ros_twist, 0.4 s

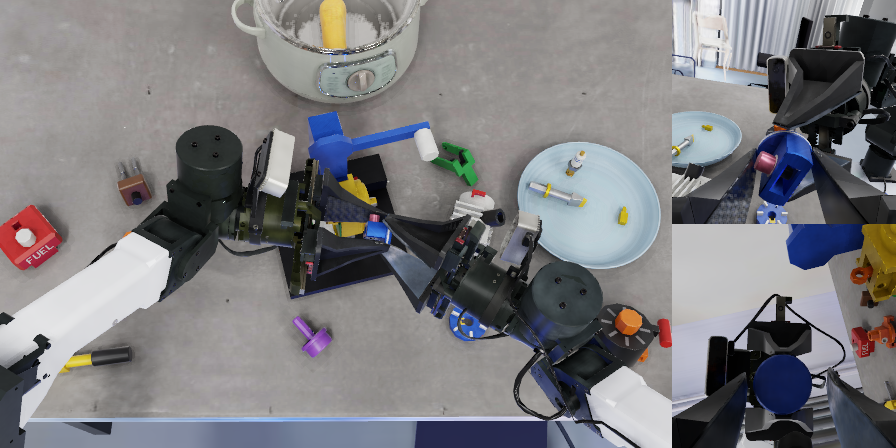R 278 -57 226, 58 82 -3, -21 11 -97, 48. L 284 -44 227, -12 -99 -10, -97 10 21, 35. Camera 2 6 878, 41 -1 -91, -2 -100 0

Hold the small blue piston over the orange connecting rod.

right_twist: {linear: {x: 0.000, y: 0.000, z: 0.000}, angular: {x: 0.00, y: 0.00, z: -0.01}}
right_gripper: {position: 0.000}
left_twist: {linear: {x: 0.000, y: 0.002, z: -0.001}, angular: {x: 0.00, y: 0.00, z: 0.00}}
left_gripper: {position: 0.000}
